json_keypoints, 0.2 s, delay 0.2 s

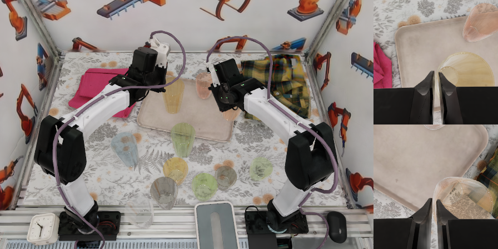R 381 -140 141, 56 15 -82, 42 -90 12, 5. L 450 71 186, 75 -33 -57, -37 -93 5, 6. Camera -166 -4 960, 49 -1 -87, 0 -100 1
{"right": {"points": [314.3, -157.8, 239.3, 376.2, -129.0, 139.9, 386.6, -151.3, 143.0]}, "left": {"points": [360.2, 111.0, 255.0, 445.5, 59.3, 187.0, 455.1, 83.1, 185.9]}}

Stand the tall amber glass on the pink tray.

{"right": {"points": [388.0, -166.3, 227.6, 445.9, -127.7, 129.3, 456.7, -144.4, 131.2]}, "left": {"points": [431.5, 84.2, 251.9, 520.6, 40.4, 183.8, 526.8, 59.4, 182.7]}}
